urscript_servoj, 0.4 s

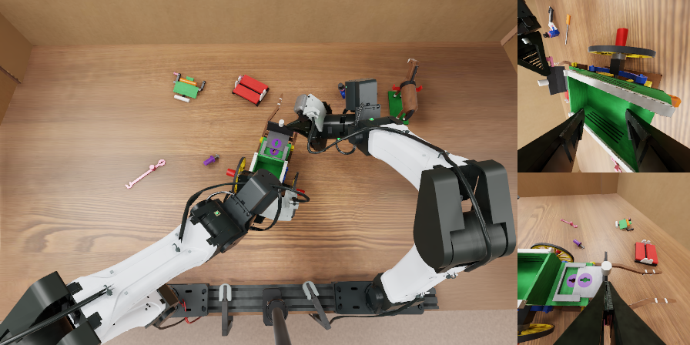R joints 9 107 63 -8 -51 -46, 403 -59 128, 27 82 -50, 95 -31 1, 4. L joints -50 79 42 -17 -16 60, 256 21 116, 58 -26 -77, -77 15 -62, 56. Camera 59 26 791, 32 0 -95, -2 -100 0
servoj([0.1623, 1.8743, 1.0981, -0.1366, -0.8848, -0.8012]) # right
rq_move(245) # right
servoj([-0.8781, 1.3809, 0.7310, -0.2896, -0.2760, 1.0424]) # left
rq_move(100) # left

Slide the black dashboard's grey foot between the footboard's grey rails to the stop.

servoj([0.1785, 1.8333, 1.0407, -0.1126, -0.8792, -0.7779]) # right
rq_move(255) # right
servoj([-0.8787, 1.4130, 0.7228, -0.3013, -0.2788, 1.0327]) # left
rq_move(101) # left
